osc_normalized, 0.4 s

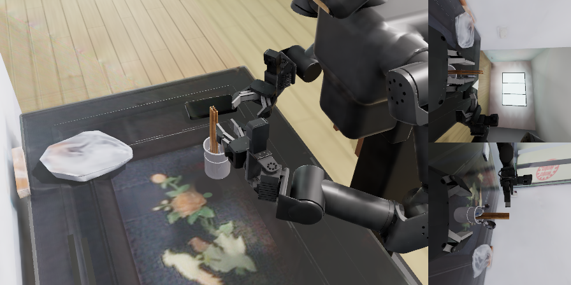R 214 -183 149, 84 54 -11, 54 -84 1, 84. L 326 -45 234, 13 -99 0, -99 -13 -1, 35. Camera 666 810 1033, -25 -69 -68, -94 34 0

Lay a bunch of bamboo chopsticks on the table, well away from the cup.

[0.000, 0.001, -0.003, 0.000, 0.000, 0.000, -0.57, 0.012, -0.070, -0.026, 0.002, -0.003, -0.003, 0.50]
